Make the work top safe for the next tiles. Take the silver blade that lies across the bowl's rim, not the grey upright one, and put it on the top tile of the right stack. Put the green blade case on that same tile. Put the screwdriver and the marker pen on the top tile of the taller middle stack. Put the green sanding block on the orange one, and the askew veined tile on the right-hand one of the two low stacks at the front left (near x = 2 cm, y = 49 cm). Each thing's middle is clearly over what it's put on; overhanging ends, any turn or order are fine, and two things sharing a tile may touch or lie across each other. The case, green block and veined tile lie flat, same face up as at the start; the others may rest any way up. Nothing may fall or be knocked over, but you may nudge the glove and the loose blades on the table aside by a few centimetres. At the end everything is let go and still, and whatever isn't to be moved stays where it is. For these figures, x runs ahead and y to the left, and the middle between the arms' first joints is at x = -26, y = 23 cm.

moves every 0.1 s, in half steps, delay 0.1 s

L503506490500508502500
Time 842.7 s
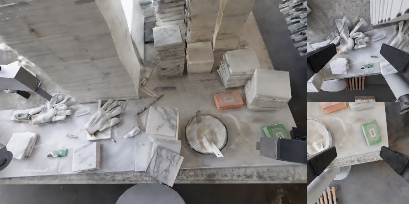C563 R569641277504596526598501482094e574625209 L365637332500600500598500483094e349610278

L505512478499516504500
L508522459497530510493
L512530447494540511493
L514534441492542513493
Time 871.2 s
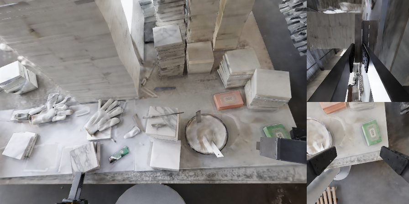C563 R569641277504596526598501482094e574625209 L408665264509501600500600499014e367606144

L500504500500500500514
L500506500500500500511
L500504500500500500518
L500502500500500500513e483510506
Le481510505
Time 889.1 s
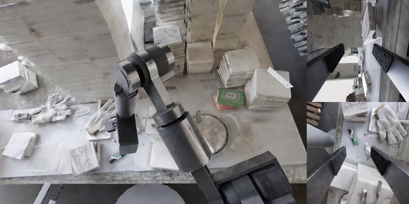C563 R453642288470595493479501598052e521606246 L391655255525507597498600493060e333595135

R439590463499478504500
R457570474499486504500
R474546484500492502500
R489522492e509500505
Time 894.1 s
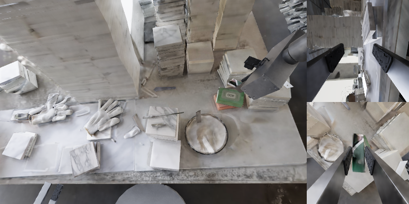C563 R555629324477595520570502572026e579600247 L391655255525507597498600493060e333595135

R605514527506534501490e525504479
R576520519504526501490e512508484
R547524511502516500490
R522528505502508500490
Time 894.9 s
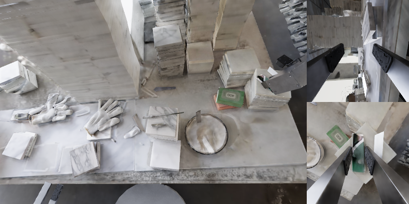C563 R576637329482594529585500552026e585603241 L391655255525507597498600493060e333595135

hold
R500498500500500500517
R500498500500500500517
R500500500500500500510
hold
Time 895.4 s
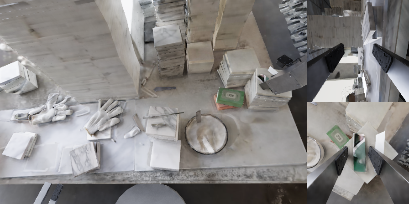C563 R576637329482594529585500552043e585603241 L391655255525507597498600493060e333595135

hold
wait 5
R500484500
R500470500
R501444492500500500507
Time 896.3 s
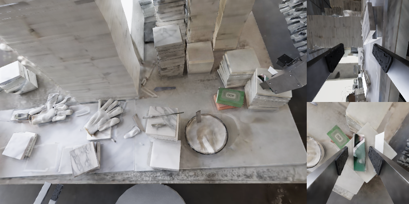C563 R576636329482594529585500552043e585602241 L391655255525507597498600493060e333595135

R502424484500500500507
R506418475500500500517
R507424465500500500515
R506444473500500500510
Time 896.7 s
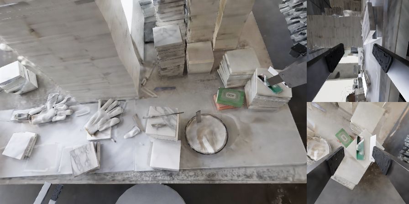C563 R577621325482594529585500552062e588597245 L391655255525507597498600493060e333595135

R505464482500500500506
R501482492
R500496498
hold
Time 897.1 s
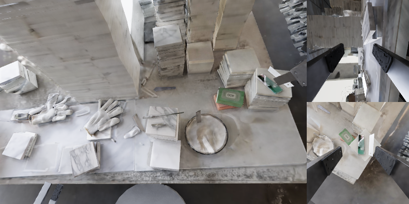C563 R577614322482594529585500553070e589595246 L391655255525507597498600493060e333595135

hold
hold
hold
hold
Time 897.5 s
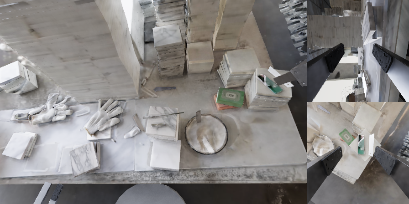C563 R577614322482594529585500553070e589595246 L391655255525507597498600493060e333595135

hold
hold
hold
hold
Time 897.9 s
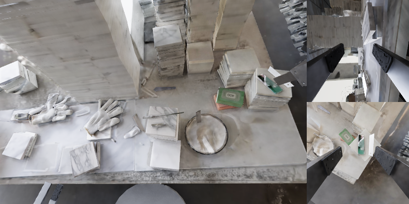C563 R577614322482594529585500552070e589595246 L391655255525507597498600493060e333595135

hold
hold
hold
hold
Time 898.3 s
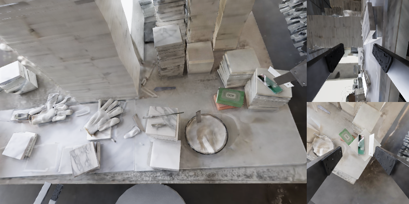C563 R577614322482594529585500552070e589595246 L391655255525507597498600493060e333595135

done
